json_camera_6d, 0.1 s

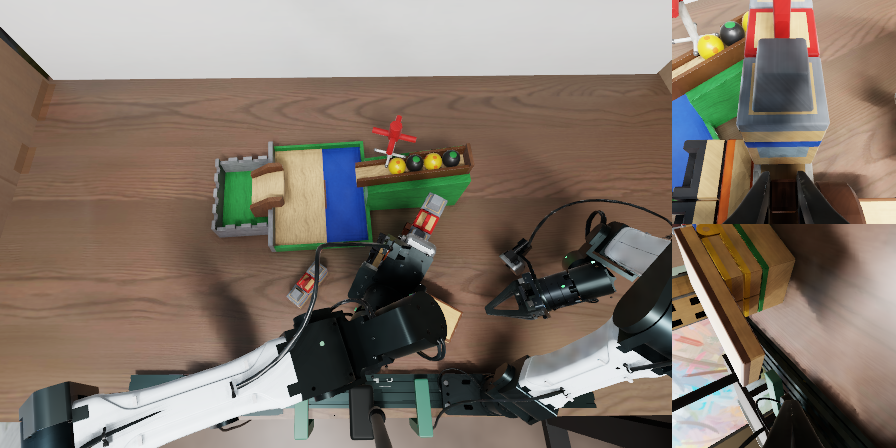R 296 161 708, -82 38 42, 55 36 75, 0. L 104 63 579, 41 -47 78, 87 45 -19, 13. Camera 806, -2 -34 -94
{"right": {"position": [0.296, 0.161, 0.708], "rotation": [-0.131, -0.850, 0.510, 0.555, 0.363, 0.748], "gripper": 0.000}, "left": {"position": [0.104, 0.063, 0.579], "rotation": [0.266, -0.755, -0.600, 0.871, 0.455, -0.185], "gripper": 0.013}}

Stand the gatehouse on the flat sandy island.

{"right": {"position": [0.277, 0.163, 0.715], "rotation": [-0.133, -0.884, 0.448, 0.503, 0.330, 0.799], "gripper": 0.000}, "left": {"position": [0.104, 0.063, 0.579], "rotation": [0.267, -0.755, -0.599, 0.870, 0.456, -0.186], "gripper": 0.000}}
